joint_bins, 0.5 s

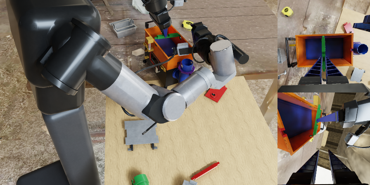R joints -47 -23 7 -68 -97 65 94, 518 17 275, 21 95 -24, -17 27 95, 34. L joints -82 52 -63 -105 68 86 20, 443 98 224, 37 -2 -93, -7 -100 -1, 12. Camera -108 -718 895, 32 61 -73, 89 -46 0

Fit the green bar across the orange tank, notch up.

128 128 128 128 128 128 128 84 130 124 125 131 125 126 126 0
